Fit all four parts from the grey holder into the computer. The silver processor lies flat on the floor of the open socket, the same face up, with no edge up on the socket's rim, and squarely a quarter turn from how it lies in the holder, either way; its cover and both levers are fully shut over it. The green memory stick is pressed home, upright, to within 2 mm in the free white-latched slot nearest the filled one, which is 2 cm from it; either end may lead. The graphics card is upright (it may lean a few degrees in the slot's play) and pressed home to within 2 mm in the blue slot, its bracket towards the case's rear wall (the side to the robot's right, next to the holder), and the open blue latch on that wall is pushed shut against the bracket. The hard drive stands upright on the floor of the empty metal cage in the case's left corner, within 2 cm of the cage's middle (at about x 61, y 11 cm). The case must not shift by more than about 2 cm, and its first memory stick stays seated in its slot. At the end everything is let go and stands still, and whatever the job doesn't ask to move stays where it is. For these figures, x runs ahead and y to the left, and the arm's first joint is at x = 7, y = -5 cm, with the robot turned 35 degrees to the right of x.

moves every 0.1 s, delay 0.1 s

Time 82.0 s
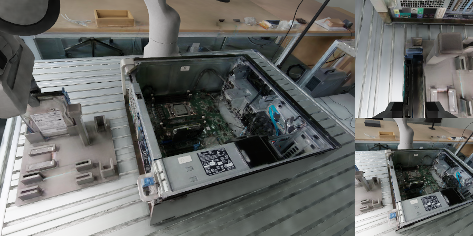C548 R432583326519598508538500407021e491461389

R500442501
R501438502
R503440501
R511443498
R518444496
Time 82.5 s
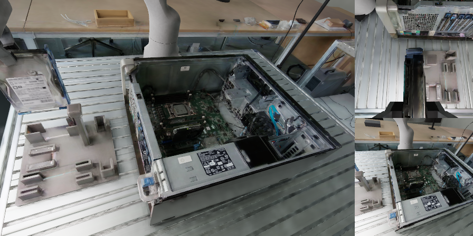C548 R433555326520598507538499407021e485454411

R529455495
R533465494
R535481494500501501490
R534488494
R532491495
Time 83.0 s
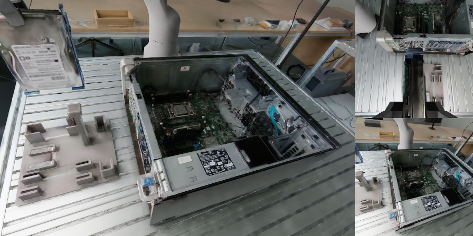C548 R448537323519598508537500407021e482453426

R532493494500501501490
R534496493
R535499494
R534499493499501501490
R534497493
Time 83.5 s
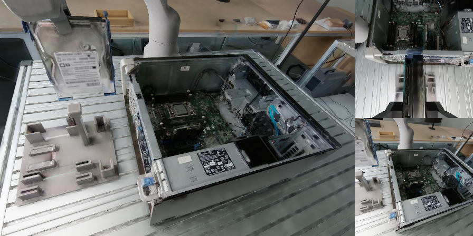C548 R466535319518598508537501407021e483453429

R534498494
R534498494499501501490
R534498493
R535498493
R534499493
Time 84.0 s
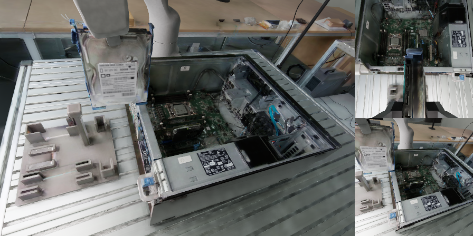C548 R484535316516598506536500407021e484453429

R533499492
R534499492500501501490
R534498492
R534497492
R533498492499501500490
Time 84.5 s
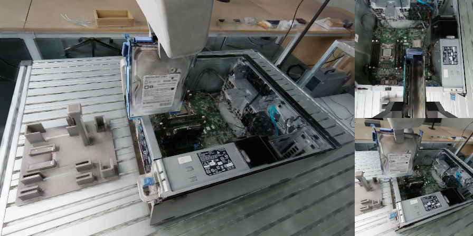C548 R502536313515599506536500407021e487452426

R534498492
R534498492
R534498491500501501490
R534498491
R534498491
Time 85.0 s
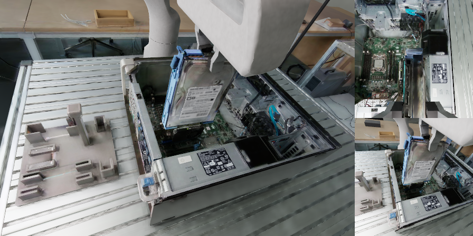C548 R520536309514599505535500406021e491452421

R533497492
R533497492499501501490
R535498493
R535498493
R534497494
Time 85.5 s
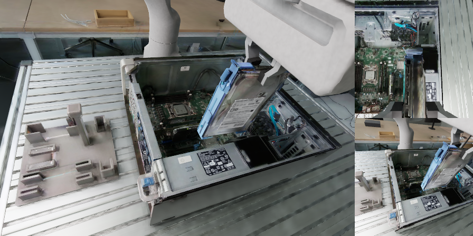C548 R538536306513599505535500406021e497452415

R534497495499501501490
R535497497
R535498500499501502490
R534498500
R534497501
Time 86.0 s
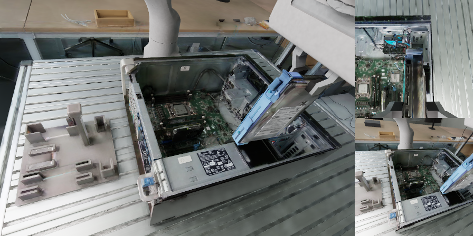C548 R556537306512599504534500406021e503453410

R534497503499501502490
R533497506
R534497507499500502490
R533497507499500502490
R528498506
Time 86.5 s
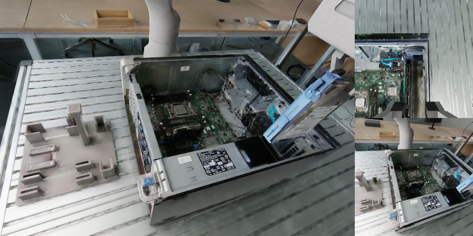C548 R574537309509600503534500406021e509454407

R523498506499501502490
R518497505
R512496502
R507501501500500502490
R504505500
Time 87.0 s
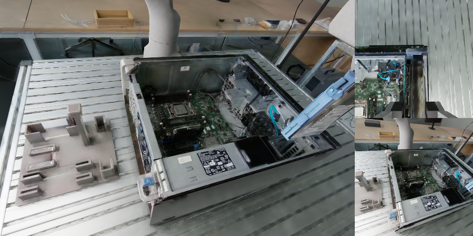C548 R584537312507600502534499406021e513455406

R505506501
R506504501
R504502501499500501490
R503503501
R504504501
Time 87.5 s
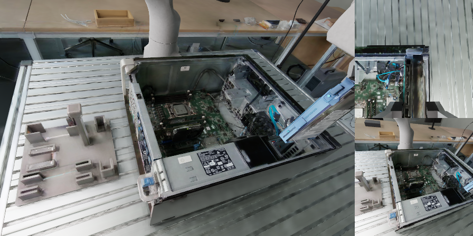C548 R586541313505600502534500406021e514456404

R503503500
hold
R501497500
R500496500
R500496500
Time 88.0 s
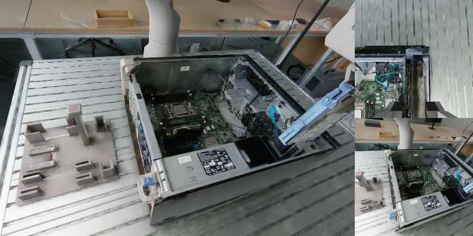C548 R587543313505600502534500406021e515456404

R500496500
R500496500
R500497500
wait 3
R500503499500501501490
R501506499
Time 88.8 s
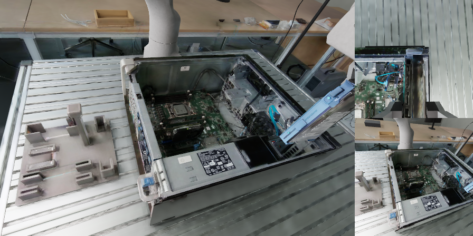C548 R587542313504600501533500406021e515456404

R501508498
R502507498
R501506499
R500507500
R500508500
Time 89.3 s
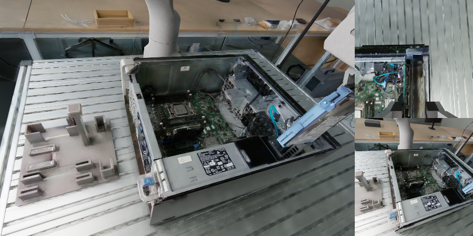C548 R587545313503600501533500406021e516457403

R503505500
R505502500
R506500501
R505501501
R502502500501500497490
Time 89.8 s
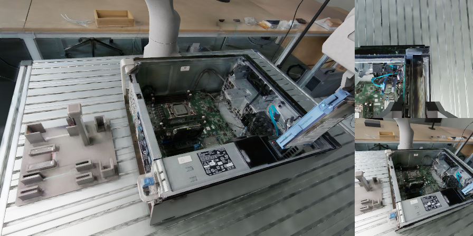C548 R588546313503600501533500406021e517457403

R499503499501500495490
R496504499502500494490
R497503500501500495490
R498503500501500496490
R498504499501500495490
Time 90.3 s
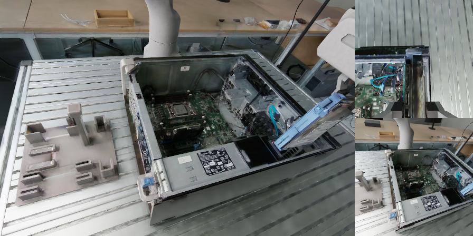C548 R587547312509600503533500405021e516457402

R497505499502500495490
R497505500501500496490
R498505500501499497490
R497506500501499497490
R498504499
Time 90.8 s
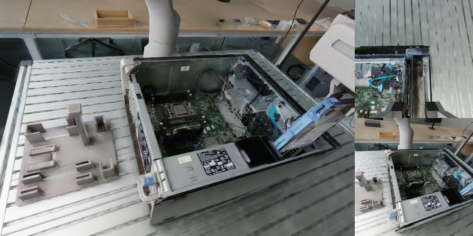C548 R585550312515599506533500406021e515456402

R500502499
hold
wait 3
R498508499500500498506
R495515498501500495500
R495528499501500496500
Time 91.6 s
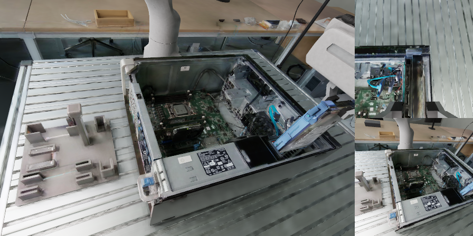C548 R584552311518598506533500406021e516457401

R498534499
R501524500
R501523500
R499524501
R500527501
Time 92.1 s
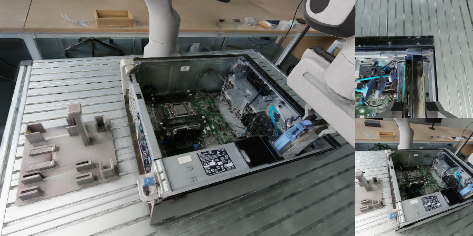C548 R583566311520598507533500406021e519459397

R500524500
R501515499
R500514500
R500515501
R500511501
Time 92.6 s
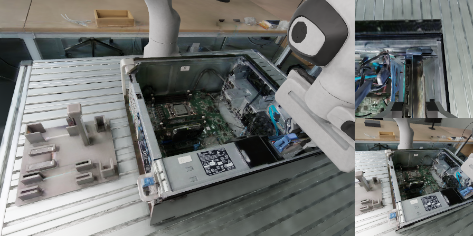C548 R583577310520598507533500406021e523462393

R500506501
R500506501
R500507501
R500508501
R501507501
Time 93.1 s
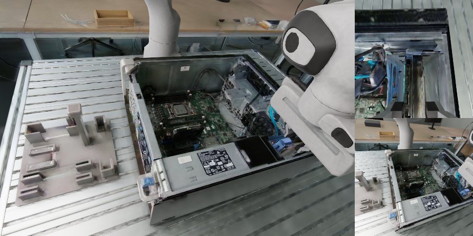C548 R583581311520598507533500406021e524463391

R501505501
R501502501
hold
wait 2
R501500501500500499514
R501500501500500499507
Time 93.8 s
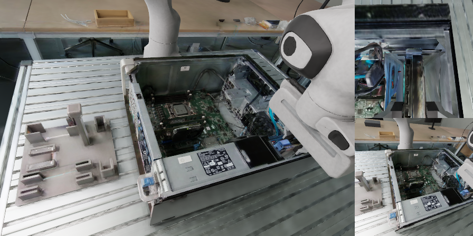C548 R583582311520598507533500406023e524464390

R499488501
R496476500
R490458501
R484452503
R479450504
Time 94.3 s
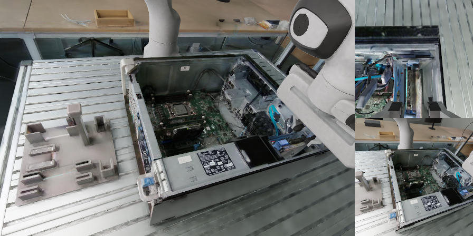C548 R582570311522597507533499406026e520460395

R479451505
R487472503
R495493501
R500507500
R500504499
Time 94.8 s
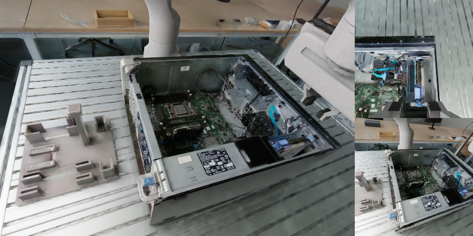C548 R576555312521598507533500406026e512455404

R498498500
R498499500
hold
hold
hold
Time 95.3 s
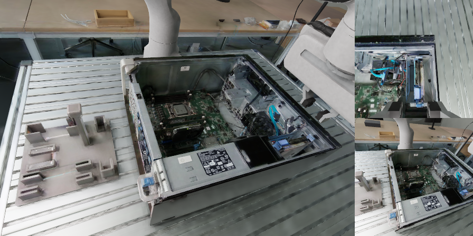C548 R576555312521597507533500406026e512456403

hold
hold
hold
hold
hold
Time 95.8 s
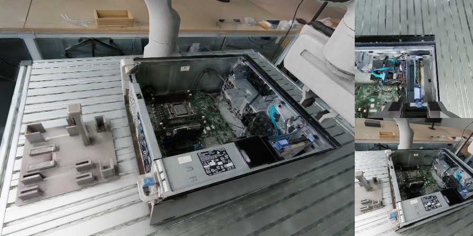C548 R576555312521598507533500406026e512456403

hold
hold
hold
hold
hold
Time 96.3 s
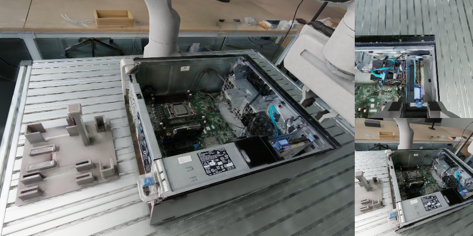C548 R576555312521598507533500406026e512456403

done
